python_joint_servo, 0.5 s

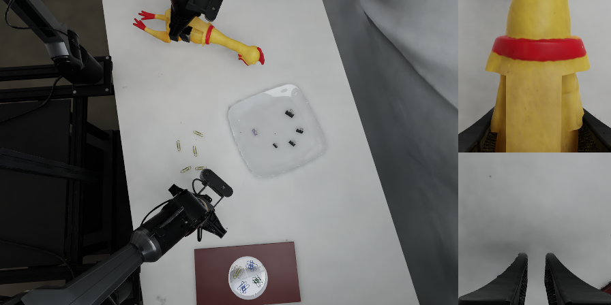R joints 30 99 -53 -1 50 -6, 247 -157 60, 1 -1 -100, 59 -80 1, 14. L joints 10 99 -69 0 67 33, 315 313 125, 0 0 -100, -52 -86 0, 54. Camera 319 -160 757, 4 19 -98, 98 -21 0
right.servo_j([0.522, 1.723, -0.923, -0.016, 0.868, -0.098])
right.gripper.move(0.014)
left.servo_j([0.168, 1.722, -1.213, 0.004, 1.172, 0.583])
left.gripper.move(0.054)

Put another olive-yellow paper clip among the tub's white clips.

right.servo_j([0.856, 1.885, -1.064, 0.007, 0.843, 0.490])
right.gripper.move(0.023)
left.gripper.move(0.050)
